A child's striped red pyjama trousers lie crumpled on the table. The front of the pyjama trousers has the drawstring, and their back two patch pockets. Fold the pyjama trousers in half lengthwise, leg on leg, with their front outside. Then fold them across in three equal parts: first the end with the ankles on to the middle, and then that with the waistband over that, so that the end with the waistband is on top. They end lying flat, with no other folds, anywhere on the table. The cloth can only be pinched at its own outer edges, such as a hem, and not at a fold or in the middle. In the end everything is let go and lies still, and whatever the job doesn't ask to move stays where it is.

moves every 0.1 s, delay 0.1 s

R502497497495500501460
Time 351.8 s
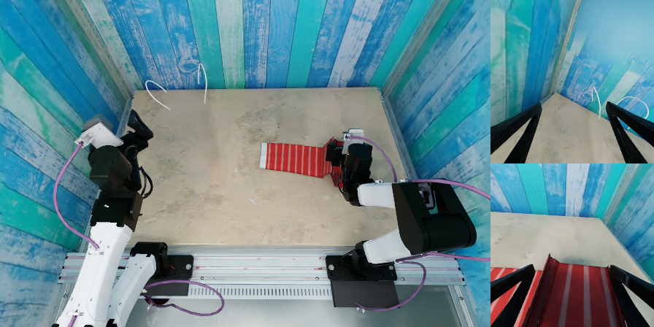C561 R579688377518536592598488485091 L410628353466497594588463531091

R504493494490500503460
R506486490484500504460
R507477491482501506479
R509481487477502507488
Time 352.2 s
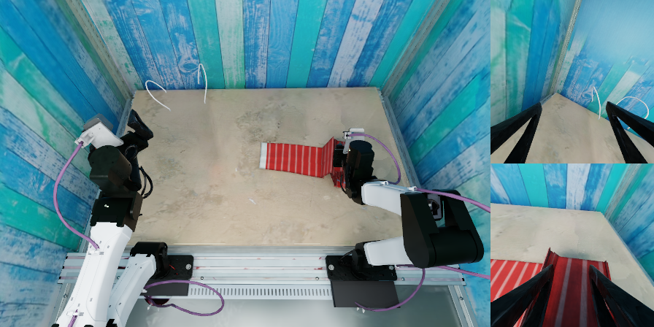C561 R579686375517545588598488487038 L410628353466497594588463531091

R509493480472502508500
R509502474468502508500
R509504470468502509500
R509503467469503509500
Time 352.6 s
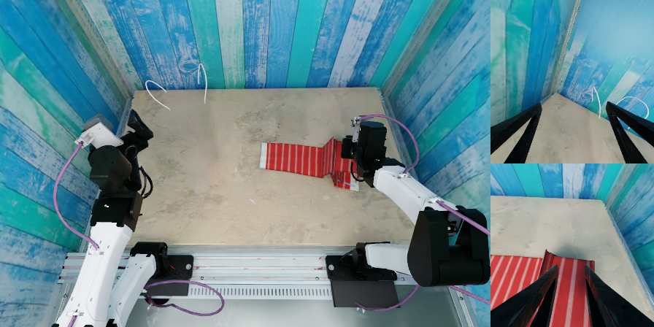C561 R582680373516563576599490488032 L410629353466497594588463531091

R510505466470504509500
R510508465469504509500
R509511465468504509500
R508509465469503509500
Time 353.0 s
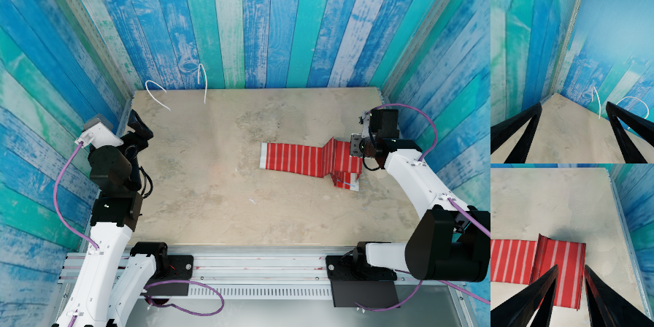C561 R586679367513581557599493487032 L410629353466497594588463531091

R507507465469503509500
R507505465470502508500
R506503466471501508500
R503502470477500506500
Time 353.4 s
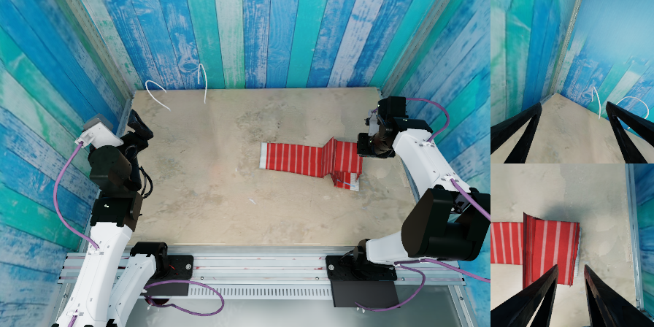C561 R590681361509594533599496484032 L410629353466497594588463531091

R502501471479499506500
R501500474481499506500
R503499476482499506500
R503499478484499505500
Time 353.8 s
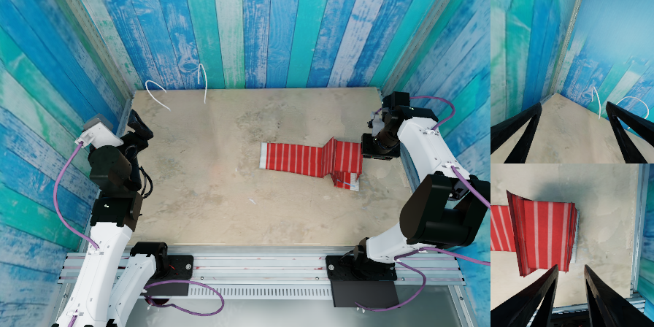C561 R591681357505598517599498484032 L410629353466497594588463531091

R502498478485499505500
R501497478485498505500
R501497480486499505500
R500497482489499504500
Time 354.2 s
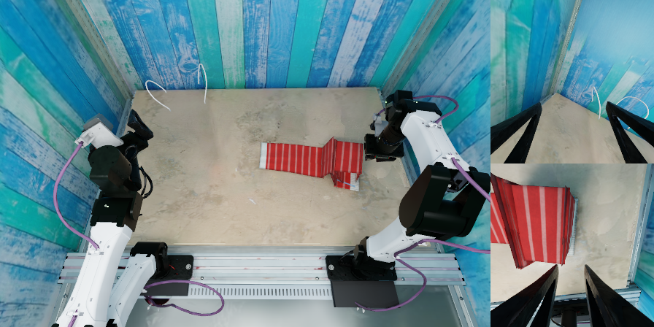C561 R593682354502600507599499484032 L410629353466497594588463531091

R499497484491499503500
R498496486493499503500
R499496488494499503500
R499496489495499502500
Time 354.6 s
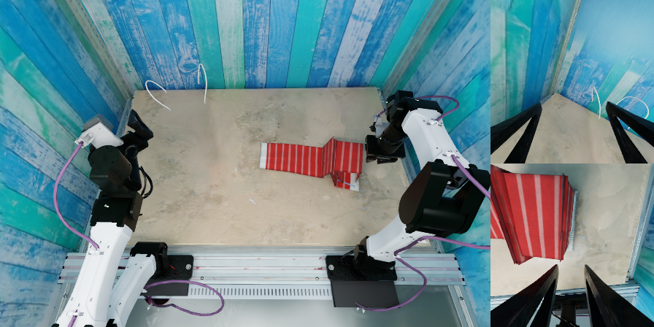C561 R593682353501600503599500484032 L410629353466497594588463531091

R499496490495499502500
R499497491495499502500
R499499493496500502500
R499500494497500501500
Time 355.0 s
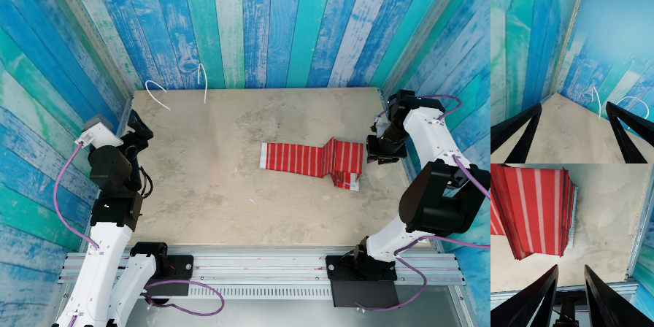C561 R593681351500600500599500485032 L410629353466497594588463531091

R499501496
hold
hold
hold
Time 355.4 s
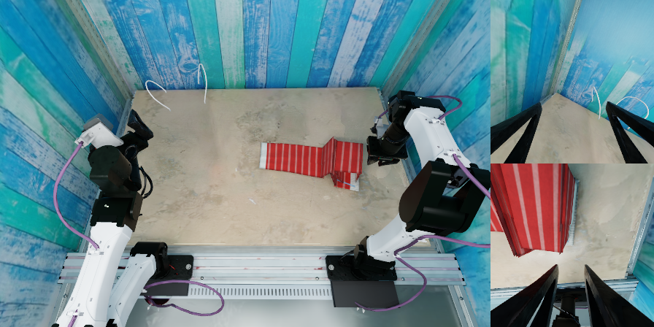C561 R593681350499600498599501485032 L410629353466497594588463531091

hold
L511507503496503500460
L521515506492506499460
L532522509487509499460
L534525510485509499478
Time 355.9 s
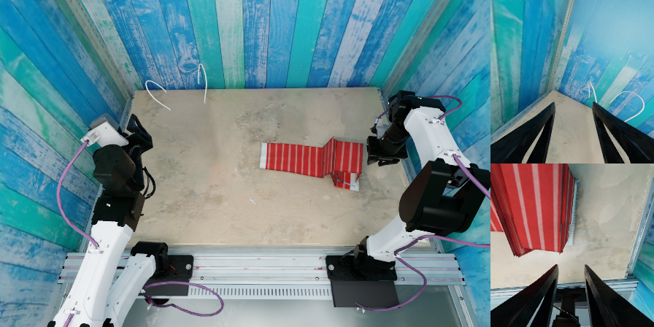C561 R593681350499600498599501485032 L415632355471502596589465528048

L527519507487507499488
L526516506488506499500
L527516506487506498500
L526512506489506498500
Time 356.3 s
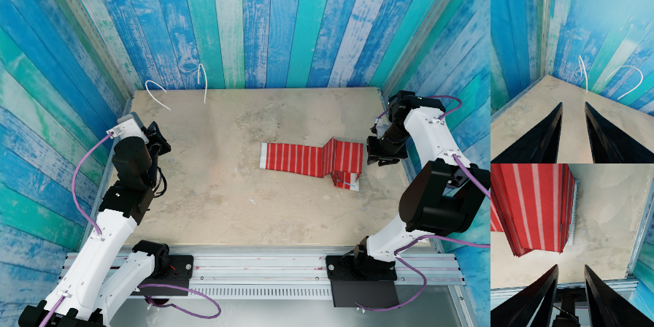C561 R593681350499600498599501485032 L426642359482519597592469523031

L527514507488506498500
L529517507487506499500
L529515507488506499500
L530515507488506499500
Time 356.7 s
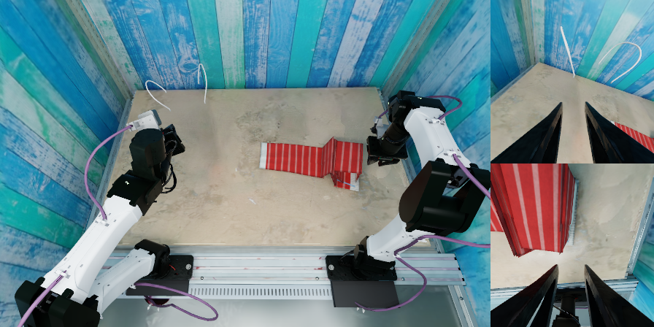C561 R593681350499600498599501485032 L436648362492533594594472518031

L530516507487506499500
L529514507488506499500
L531516507487507499500
L534518507486508499500
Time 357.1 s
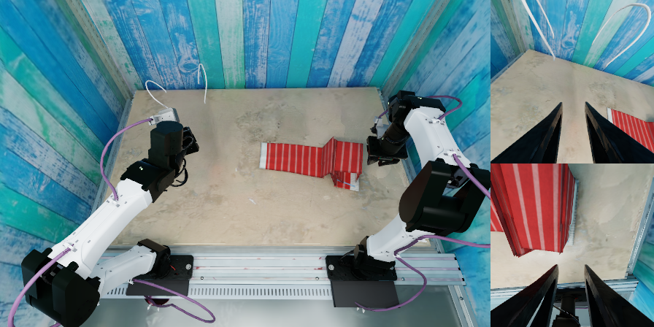C561 R593681350499600498599501485032 L445655365497546589595475516031

L534516507487509499500
L536518506486509498500
L537519506485509499500
L536517506486509499500
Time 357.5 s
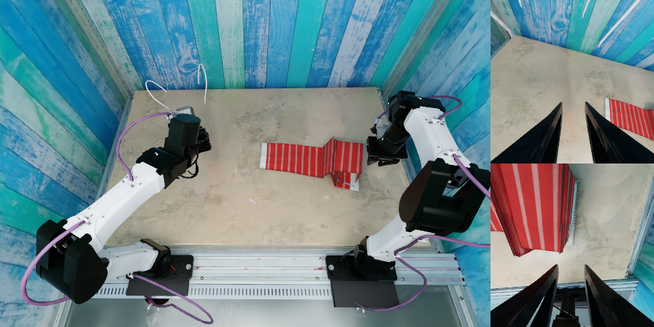C561 R593681350499600498599501485032 L455662368503558581597478512031

L538520505485509499500
L537521504484509499500
L536520504485509499500
L537521504484509500500
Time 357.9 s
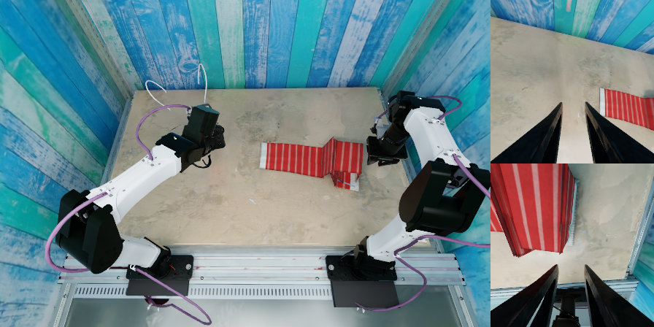C561 R593681350499600498599501485032 L466669372509570571598480507031

L538523503483509501500
L537522503484508501500
L536524501483508502500
L535526500481508503500
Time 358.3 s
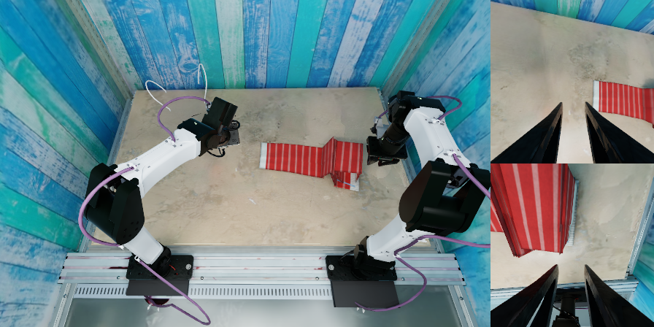C561 R593681350499600498599501485032 L477676376513579560598482502031

L534524500482508503500
L534526499481508503500
L534528496480508504500
L533527496481507505500
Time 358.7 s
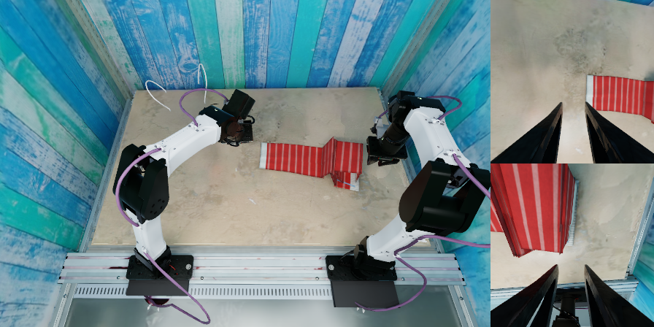C561 R593681350499600498599501485032 L488682380515587547599484498031

L530528494481507505500
L525526490481507506500
L520523490483506506500
L515521488484505506500
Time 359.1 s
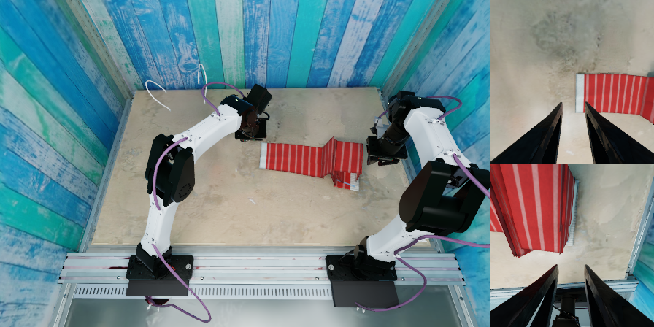C561 R593681350499600498599501485032 L499689384515593534599486494031

L509517485487504505500
L507516485488504505500
L506514486489504504500
L507514489489504504500
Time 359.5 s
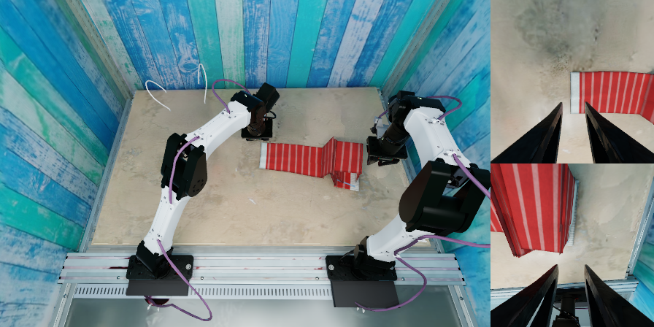C561 R593681350499600498599501485032 L503692384513595527599488493031

L506515488490503504500
L505515487490504505500
L505515486490504505500
L505514487490504504500
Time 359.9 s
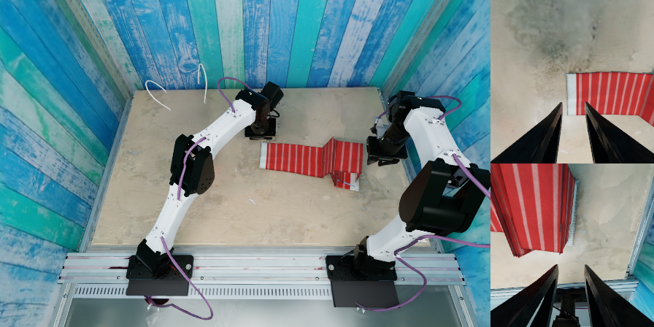C561 R593681350499600498599501485032 L506693386513596524599489492031

L501513486491503504500
L498512484491503504500
L497510485492503504500
L499509487494503503500
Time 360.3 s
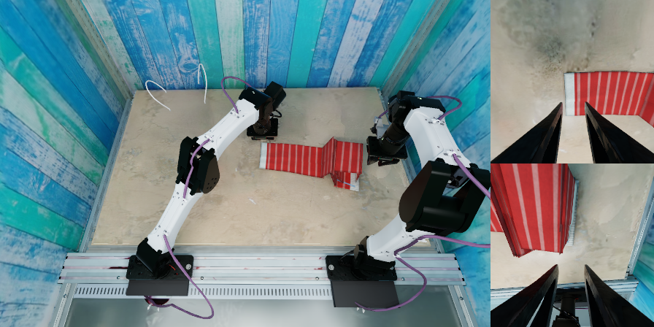C561 R593681350499600498599501485032 L507694386512597521599490492031

L499509488494503503500
L499510487494503503500
L499510489495503502500
L500507492496502501500
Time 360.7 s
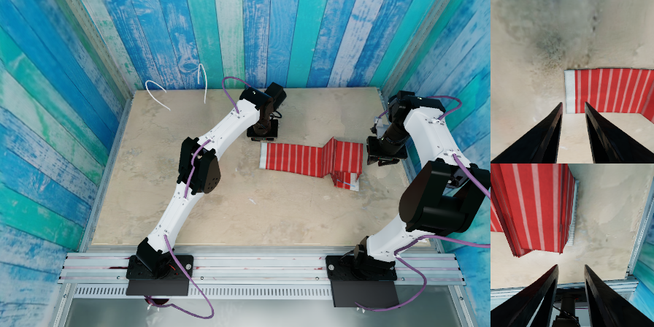C561 R593681350499600498599501485032 L507695384511598518599491491031

L499504496
L499502498
hold
hold
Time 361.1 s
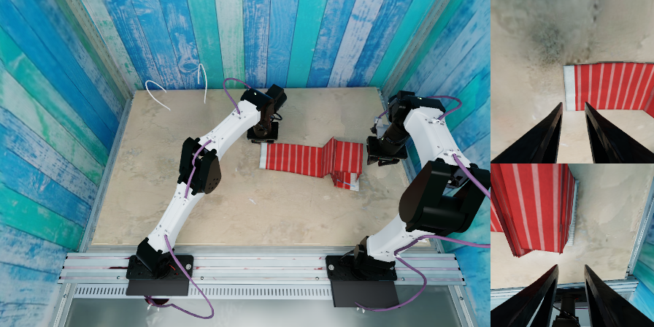C561 R593681350499600498599501485032 L507697382510598515599491490031

hold
L500498502
L500498502
L500498502
L500499502
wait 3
L496512500498498503500
L493523499495497505500
L492525498494497505500
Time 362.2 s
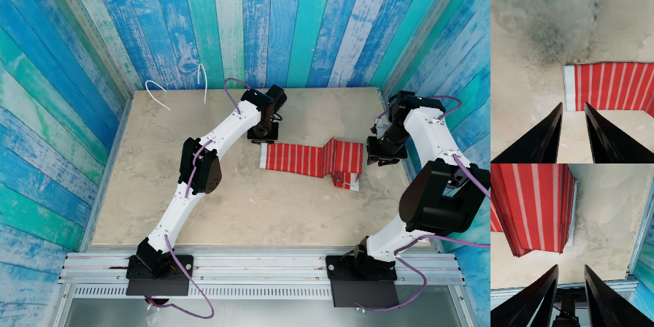C561 R593681350499600498599501485032 L507698382510598514599492490031

L491526497495497505500
L493520497496498504500
L495517498497498503500
L497517500498498503500
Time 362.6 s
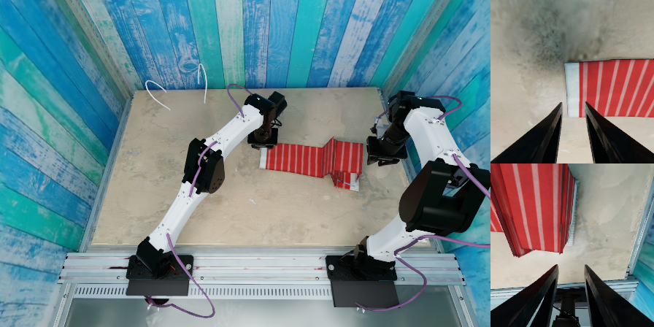C561 R593681350499600498599501485032 L506705381506599509599495490031

L497516500498498503500
L497513501499498502500
L497509502
L497508502
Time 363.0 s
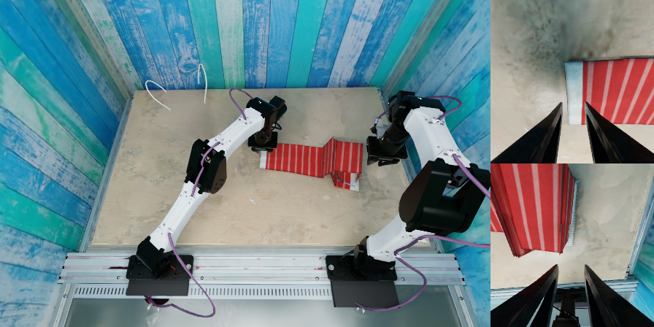C561 R593681350499600498599501485032 L506710381504600507599497490031

L498511501499498501500
L498512502
L499508503
L499505503
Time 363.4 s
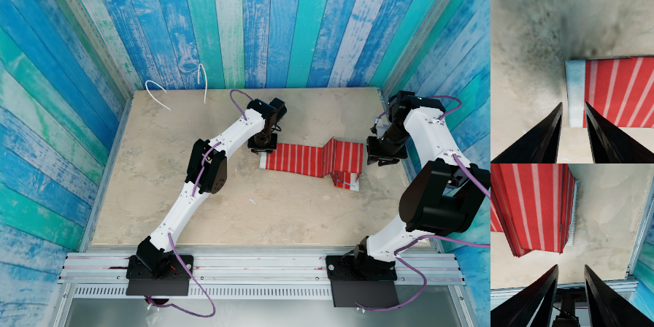C561 R593681350499600498599501485032 L505712380502600505599498490031

L499501504
L500500504
L500500504
L500500504
L500500504
L499500503
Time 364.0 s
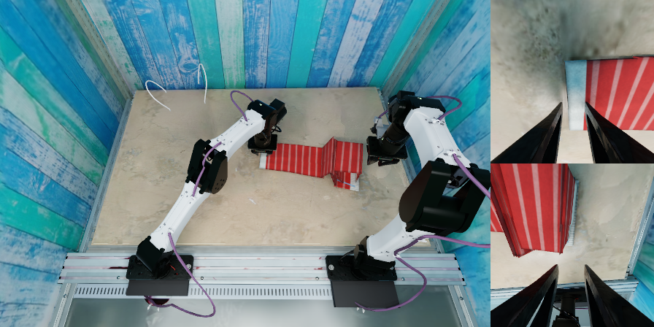C561 R593681350499600498599501485032 L506713380502600505599498490031

L499500502
L498500501
L498499501
L498499500
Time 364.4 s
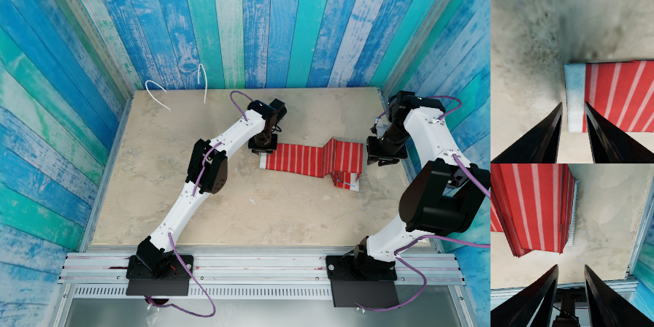C561 R593681350499600498599501485032 L506713381503600506600498491031

L498499500
hold
hold
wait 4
L499499499500500501469
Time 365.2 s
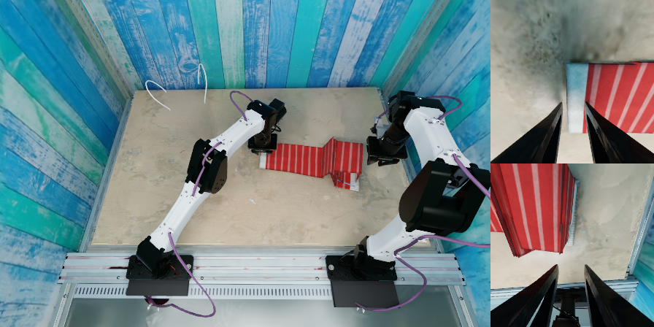C561 R593681350499600498599501485032 L506714381503600506600498491031

L499499499500500501469
L499501499500500501487
L500500499500500501490
L501500499500500501490
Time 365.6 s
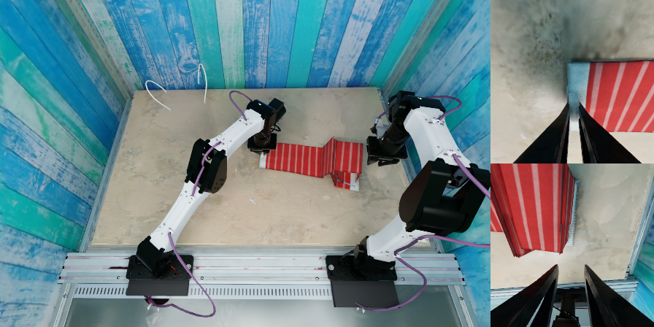C561 R593681350499600498599501485032 L505713381503600506600497492011

L501500499500500501490
hold
hold
hold
L499502500
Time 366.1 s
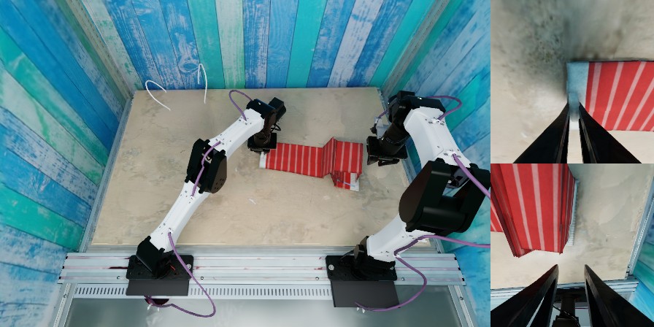C561 R593681350499600498599501485032 L505712381503600506600497492011

L498504499
L498504499
L498503500
L499503499
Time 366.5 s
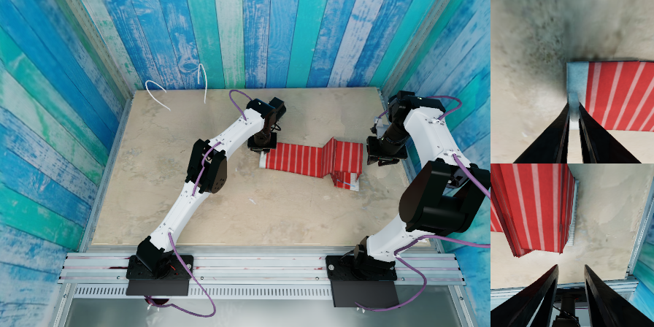C561 R593681350499600498599501485032 L505712382503600506600498492011

L499503500
hold
hold
hold
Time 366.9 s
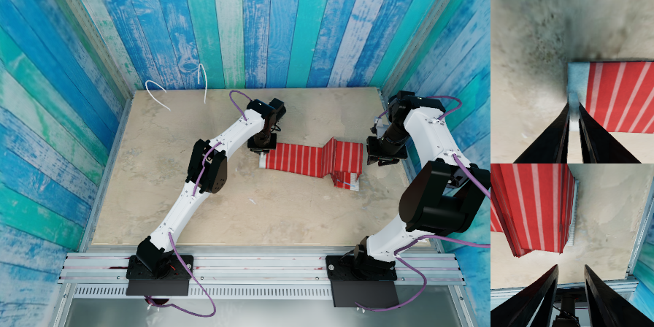C561 R593681350499600498599501485032 L505713381502600506600498492011

L491494501499500500490
L482490502498500501490
L470485501496501502490
L458479501495501503490
L463478500496501503490
L461478494497502502490
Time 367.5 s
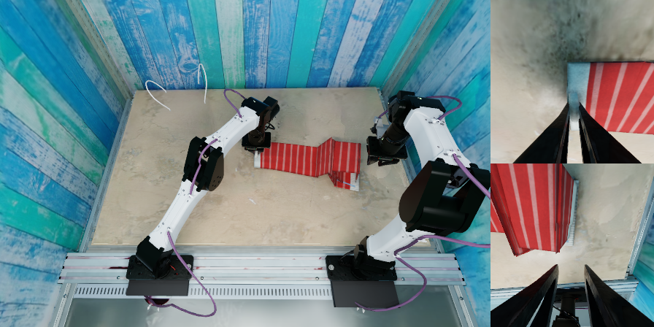C561 R593681350499600498599501485032 L497713382499600502600501494011

L463479488499503500490
L471479488501504499490
L478481490505503496490
L481482490508502494490
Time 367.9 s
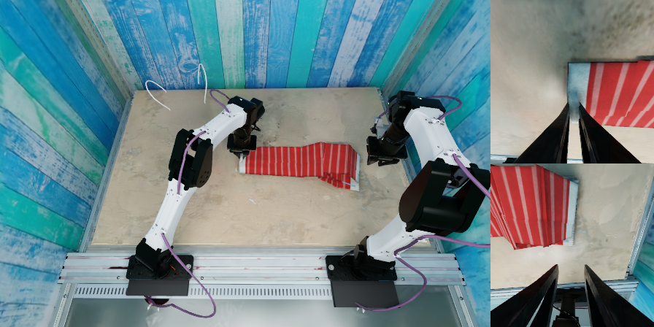C561 R593681350499600498599501485032 L484712376493600493600506495011

L485482490508501494490
L490482487509498494490
L494483484510496494490
L496483484508495494490
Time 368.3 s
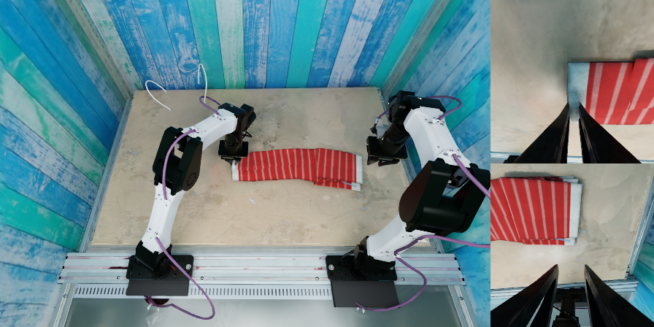C561 R593681350499600498599501485032 L477711367493599493600507496011

R492503505500496500500 L497481482509493494490
R485506509500493500500 L498483479509492494490
R484507510500492500500 L498485479508493495490
R477512515500488500500 L499485477508492495490
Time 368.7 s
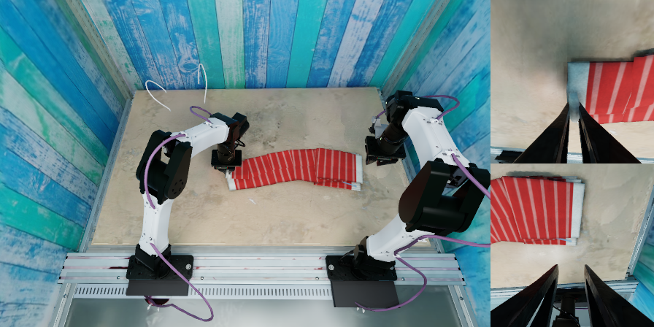C561 R591681351499600498599501488032 L472710358493600493600507503011

R473517519500486500500 L498486476508491494490
R475518519499487500500 L497487477507492495490
R475519520499486500500 L492487478507492495490
R475518521500486500500 L488489480507492495490
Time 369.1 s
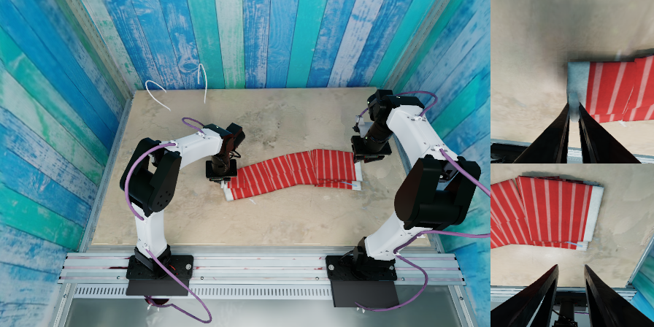C561 R583684354499600498600501500032 L468709348494600495599507510011

R479514520500487500500 L488490482506493496490
R482511519501489500500 L486491487506494496490
R487508518502491500500 L485494493506496495490
R488505518502492500500 L483496493505497496490
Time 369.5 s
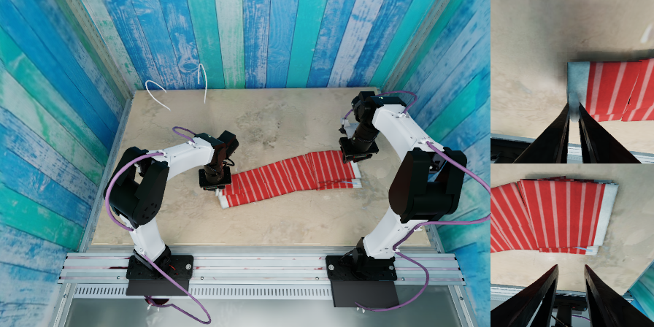C561 R577688357499600496599501511032 L463709340494600496599506516011

R488505517502493500500 L484495497505497496490
R491504516502494500500 L491494500505498496490
R494503513502496500500 L493495501505500496490
R497502512502497500500 L494496502505501496490
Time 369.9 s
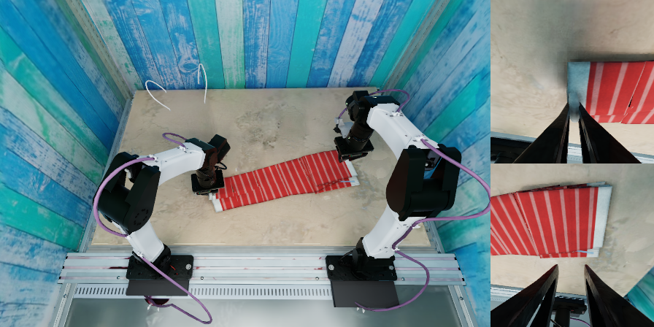C561 R574689359499600497599501516032 L458710338495600496598506520011

R497502511502497500500 L493497501505501496490
R497502511 L493497502505501496490
R497502510 L494497502505502496490
R497502509 L494497502505502496490
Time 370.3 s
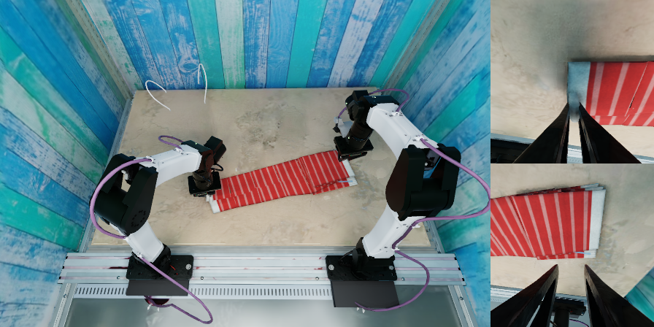C561 R574689360499600498599501517032 L455711337495600496597506522011

R498501505 L496496502505502496490
R499500503 L498494503505502496490
L500493504505502496490
L501493504505502496490
